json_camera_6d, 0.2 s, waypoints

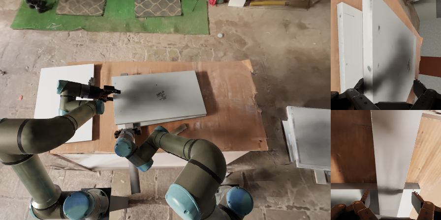R -211 112 1182, -10 -18 98, -99 14 -7, 76. L -284 -84 1207, 82 10 56, 55 -42 -72, 88. Camera 1176, 1 -41 -91
{"right": {"position": [-0.211, 0.112, 1.182], "rotation": [0.127, 0.974, 0.189, -0.987, 0.143, -0.073], "gripper": 0.076}, "left": {"position": [-0.284, -0.084, 1.207], "rotation": [-0.168, -0.900, 0.402, 0.546, -0.424, -0.722], "gripper": 0.088}}

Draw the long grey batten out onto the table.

{"right": {"position": [-0.214, 0.110, 1.200], "rotation": [0.128, 0.974, 0.189, -0.987, 0.144, -0.073], "gripper": 0.077}, "left": {"position": [-0.284, -0.084, 1.206], "rotation": [-0.168, -0.901, 0.401, 0.546, -0.424, -0.722], "gripper": 0.088}}
